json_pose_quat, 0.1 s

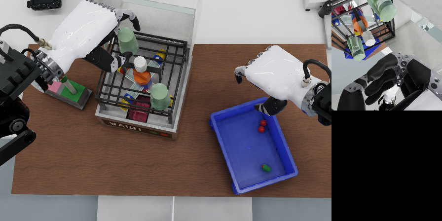R 390 -134 259, -14 47 -87, 80 57 18, 51, tips -57 105 188, -62 177 204, -63 120 151, -83 124 141, -103 129 132. L 457 88 349, 4 -76 -65, 85 -31 42, 39, tips 36 109 188, 38 183 198, 43 127 147, 64 131 139, 85 135 132. Camera 159 4 976, 26 3 -96, 2 -100 -3
{"right": {"position": [0.390, -0.134, 0.259], "rotation": [0.172, -0.423, -0.870, -0.185], "gripper": 0.051, "thumb": [-0.057, 0.105, 0.188], "index": [-0.062, 0.177, 0.204], "middle": [-0.063, 0.120, 0.151], "ring": [-0.083, 0.124, 0.141], "little": [-0.103, 0.129, 0.132]}, "left": {"position": [0.457, 0.088, 0.349], "rotation": [0.375, 0.787, 0.451, -0.191], "gripper": 0.039, "thumb": [0.036, 0.109, 0.188], "index": [0.038, 0.183, 0.198], "middle": [0.043, 0.127, 0.147], "ring": [0.064, 0.131, 0.139], "little": [0.085, 0.135, 0.132]}}

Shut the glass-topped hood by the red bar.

{"right": {"position": [0.390, -0.133, 0.260], "gripper": 0.048, "thumb": [-0.056, 0.106, 0.188], "index": [-0.061, 0.178, 0.204]}, "left": {"position": [0.469, 0.094, 0.379], "rotation": [0.443, 0.752, 0.457, -0.174], "gripper": 0.045, "thumb": [0.036, 0.110, 0.188]}}
